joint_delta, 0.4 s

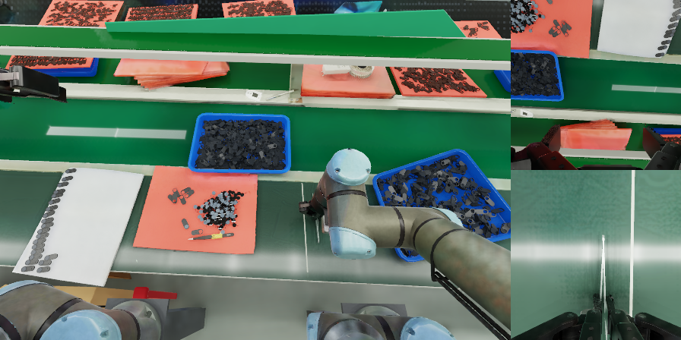R joints 89 -95 147 -143 -91 1, 308 -180 20, 0 0 -100, 2 100 0, 7. L joints 73 -126 111 -105 -81 -16, 381 368 433, 50 1 -87, -3 100 0, 87. Camera 79 -9 755, 46 2 -89, 2 -100 -1

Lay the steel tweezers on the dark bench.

R500499501499500500540
